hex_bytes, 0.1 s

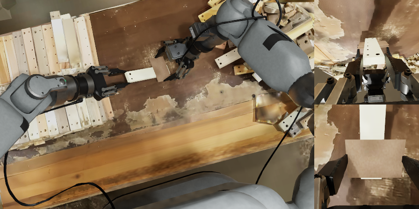R 12 1226 306, -61 76 -23, -36 -1 93, 75. L -88 1161 263, 73 62 28, -36 0 93, 30. Camera 1257, 0 99 16, 100 0 0

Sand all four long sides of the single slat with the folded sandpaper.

8168027ED800800800A7A800800800800800800FFF
